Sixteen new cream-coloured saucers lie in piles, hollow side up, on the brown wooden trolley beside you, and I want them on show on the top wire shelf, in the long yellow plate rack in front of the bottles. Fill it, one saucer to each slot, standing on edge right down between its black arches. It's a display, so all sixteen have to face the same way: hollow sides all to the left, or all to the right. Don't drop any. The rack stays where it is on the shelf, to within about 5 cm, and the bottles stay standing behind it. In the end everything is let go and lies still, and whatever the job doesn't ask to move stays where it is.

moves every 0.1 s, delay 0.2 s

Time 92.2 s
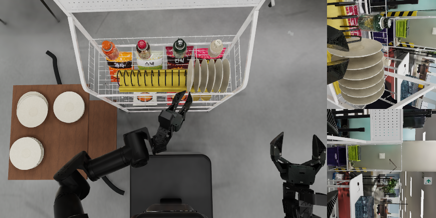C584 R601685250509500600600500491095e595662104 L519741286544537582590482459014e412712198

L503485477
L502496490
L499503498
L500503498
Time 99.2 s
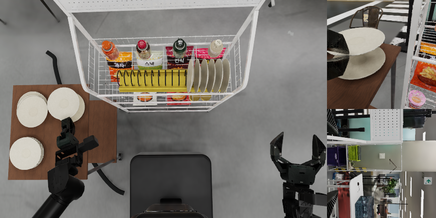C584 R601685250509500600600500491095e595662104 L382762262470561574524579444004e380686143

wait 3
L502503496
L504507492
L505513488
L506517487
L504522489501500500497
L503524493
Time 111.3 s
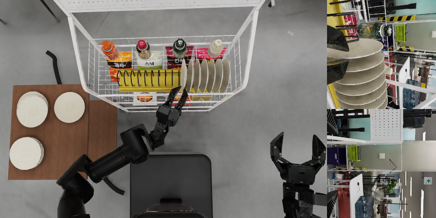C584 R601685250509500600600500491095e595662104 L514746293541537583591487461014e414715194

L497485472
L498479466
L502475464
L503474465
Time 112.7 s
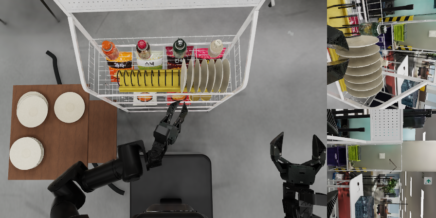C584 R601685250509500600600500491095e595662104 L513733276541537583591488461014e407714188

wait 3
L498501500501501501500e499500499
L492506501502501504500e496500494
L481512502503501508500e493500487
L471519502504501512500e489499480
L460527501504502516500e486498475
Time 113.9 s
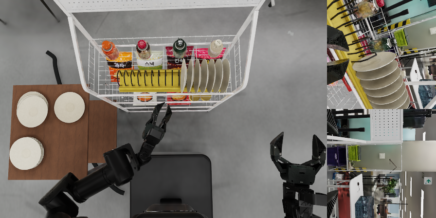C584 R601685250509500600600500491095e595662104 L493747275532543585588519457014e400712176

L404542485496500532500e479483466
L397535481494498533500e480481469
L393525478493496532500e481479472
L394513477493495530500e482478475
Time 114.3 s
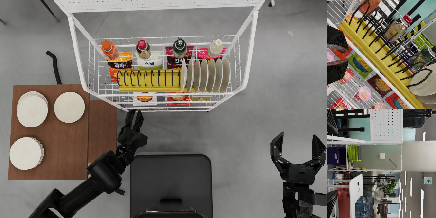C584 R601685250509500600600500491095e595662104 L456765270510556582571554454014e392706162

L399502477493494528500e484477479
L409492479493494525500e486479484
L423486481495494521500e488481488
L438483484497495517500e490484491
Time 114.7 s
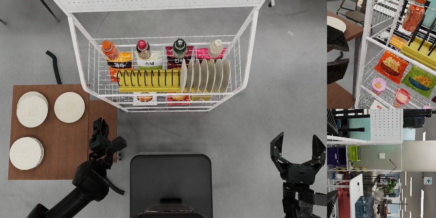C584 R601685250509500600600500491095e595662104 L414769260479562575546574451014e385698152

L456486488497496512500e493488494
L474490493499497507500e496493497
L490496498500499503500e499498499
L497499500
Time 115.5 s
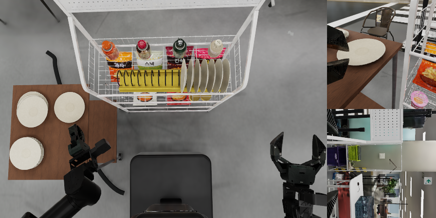C584 R601685250509500600600500491095e595662104 L390763253460559570531581450014e382691148

L497522503
L493528508
L490528513
L489519515
L491511514
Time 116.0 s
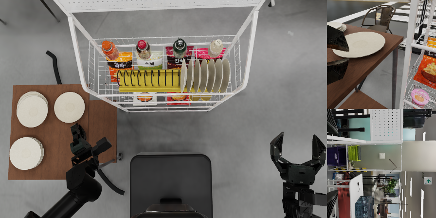C584 R601685250509500600600500491095e595662104 L388771255460559570531581450014e384694149

L492504514
L493502513
L495500510
L496500507
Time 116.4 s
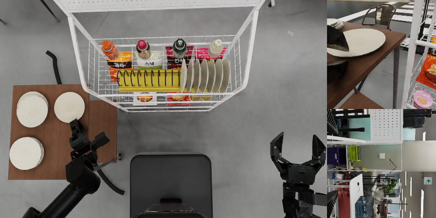C584 R601685250509500600600500491095e595662104 L385776260459559570531581450014e385697152

L498500504500500500486
L499499502500500500486
L500499502500500500491
hold
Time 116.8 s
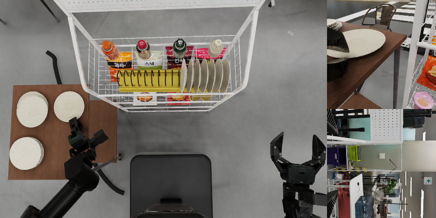C584 R601685250509500600600500491095e595662104 L383776262459559570531581449007e384697154

hold
hold
L506491495
L511482490
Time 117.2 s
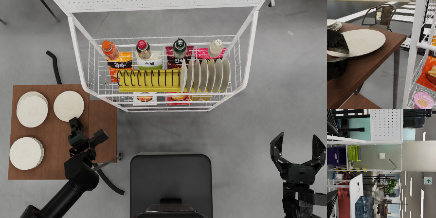C584 R601685250509500600600500491095e595662104 L383776263459559570531581449005e384697154

L524473482502501494496
L531467477504501488497
L534464474505501484497
L533463475505502483497
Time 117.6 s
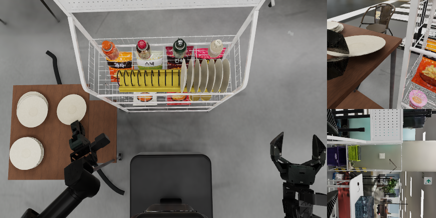C584 R601685250509500600600500491095e595662104 L390769257463561570535579450004e383693149

L532465474505502483497
L531465473505501484497
L532466472504501484497
L533466473504501483497
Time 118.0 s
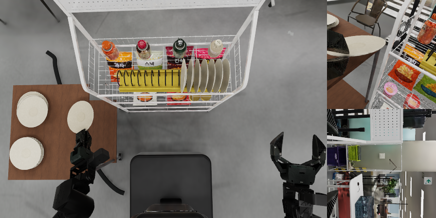C584 R601685250509500600600500491095e595662104 L404756246480563575553571454004e385683131

L518479484503501491497
L503492495
L498497501e504501497
L498497502e504502497
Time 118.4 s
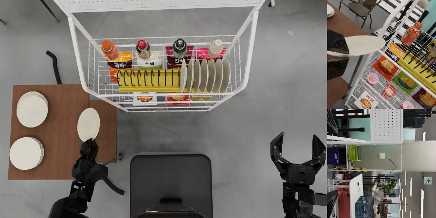C584 R601685250509500600600500491095e595662104 L415747238493563578564562456004e392674116

L499498502
L500498502
L499498501
hold
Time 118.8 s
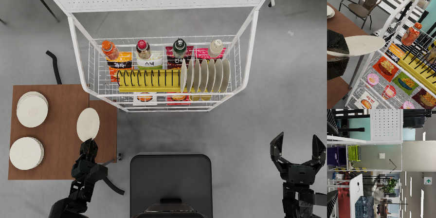C584 R601685250509500600600500491095e595662104 L415746238492562578564563456004e393674115

hold
hold
hold
L504501501501499498497e502504500
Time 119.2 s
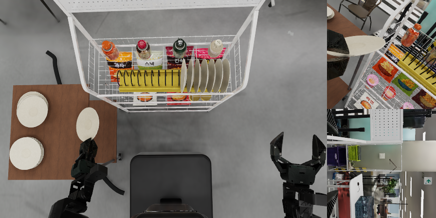C584 R601685250509500600600500491095e595662104 L414746238492562578564563456004e393674115

L515503505502498493497e504511502
L531506509503497487497e507522505
L546505514504496482497e510531509
L560503519505496477497e513538513
L572498522505496473497e515542518
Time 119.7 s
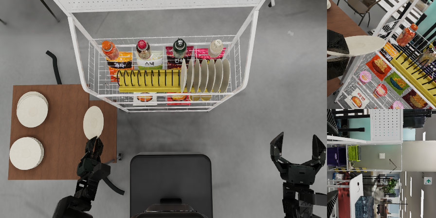C584 R601685250509500600600500491095e595662104 L423747241497560580573556461004e395680116

L583493523505497471497e517544524
L590485522505499471497e518544530
L593479518503502472497e518542534
L592474512501504474497e518538537
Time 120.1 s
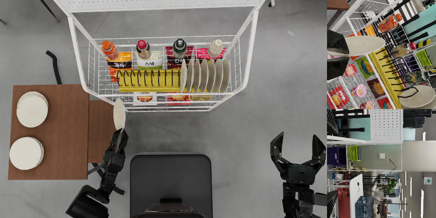C584 R601685250509500600600500491095e595662104 L453746249514552584591527469004e401696124

L586471507501505477497e517533538
L577472501500506480497e515526536
L564476496499506484497e512520532
L548481495499506489497e509514525
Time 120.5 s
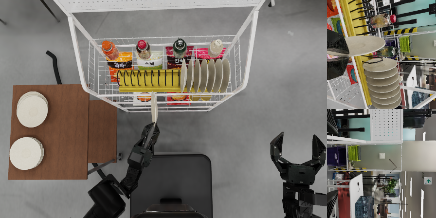C584 R601685250509500600600500491095e595662104 L488736254534541584593494465004e408710138

L529488496499504494497e506508516
L512495498e503504507
L504499499
L502500499
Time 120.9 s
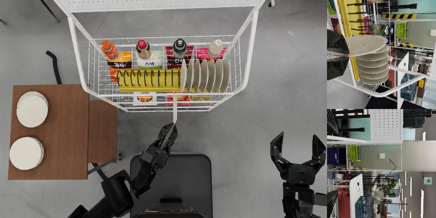C584 R601685250509500600600500491095e595662104 L504729253544537582590481460004e411715147

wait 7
L501502510
L501503520
L499503531
L499505536
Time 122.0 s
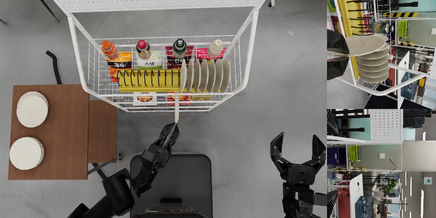C584 R601685250509500600600500491095e595662104 L506730255545537581589480459004e412717149

L499504529
L499506529
L500508532
L498507529
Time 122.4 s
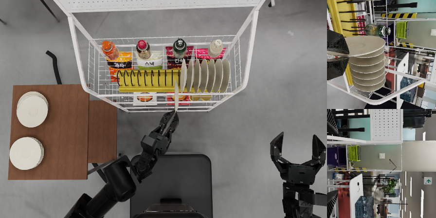C584 R601685250509500600600500491095e595662104 L506732267545537581589481459004e416720157

L499509528
L500513530
L498510527
L498514525
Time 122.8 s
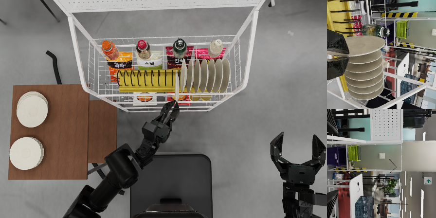C584 R601685250509500600600500491095e595662104 L506735278546537581589481459004e420722165

L500518528
L499517522e499499517
L499515514e496498512
L499516511
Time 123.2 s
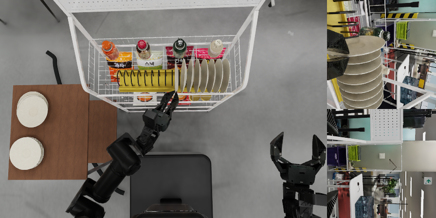C584 R601685250509500600600500491095e595662104 L506741288545537581589481459004e422723171

L499514508
L500508505
L500503502501500500514
L500501501501500500512
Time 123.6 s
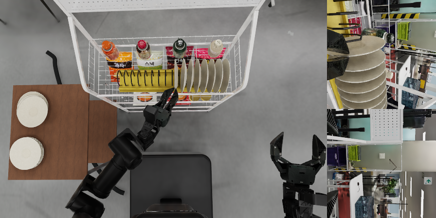C584 R601685250509500600600500491095e595662104 L506747292545537581589481459004e422722174

L499501499500500500510e494498503
L498502498e492497503
L495497492
L493492484
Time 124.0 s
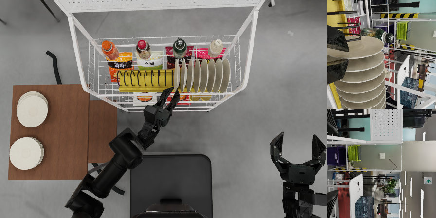C584 R601685250509500600600500491095e595662104 L506747293545536581589481459014e421722175

L496483475
L498475472
L501482482
L500495494
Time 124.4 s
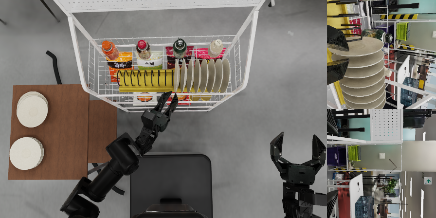C584 R601685250509500600600500491095e595662104 L504742286545537581589481459014e417721172

L498503499
L498503499
L498503499
L498503499
L498502499
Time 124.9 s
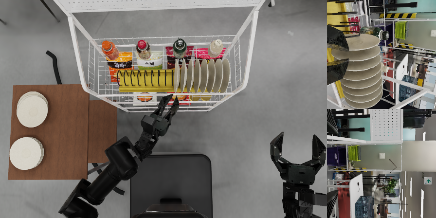C584 R601685250509500600600500491095e595662104 L505738283545536581589481459014e416721170

hold
hold
hold
hold
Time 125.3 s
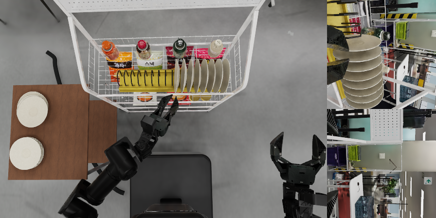C584 R601685250509500600600500491095e595662104 L504739283545537581589481459014e416721169

L496501503e499500499
L483502509502496501500e500500493
L463506516503490502500e501500485
L445511519503486502500e502500477
L425515521505483505500e502499470
L406520516506481508500e503497463
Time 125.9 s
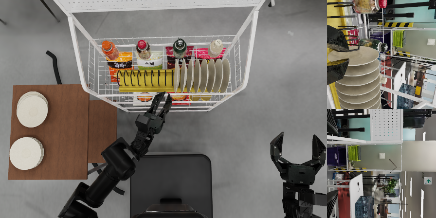C584 R601685250509500600600500491095e595662104 L494739287537534586593484467014e416721165

L390525505505479512500e503494458
L377528490504479516500e502490454
L371527474503480521500e502486450
L367526456500482526500e503481448
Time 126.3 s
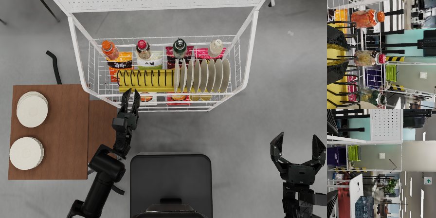C584 R601685250509500600600500491095e595662104 L454746292507529595600500493014e418719150

L372522440497486529500e503476447
L378517427494490532500e502471448
L389512417490494534500e502466450
L401507411486497534500e503462453
